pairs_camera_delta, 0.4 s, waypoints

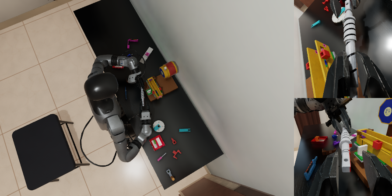R -18 33 1166, -9 -96 26, 100 -8 6, 32. L -32 -62 1187, 34 89 30, -86 17 48, 13. Camera 1257, 0 -28 -96

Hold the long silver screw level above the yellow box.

R: position x=-4 y=+8 z=+1 rotation rx=+3.2 ry=+2.3 rz=-0.1 grip=+1 | L: position x=+0 y=+0 z=+0 rotation rx=-0.2 ry=+0.3 rz=-0.2 grip=-13
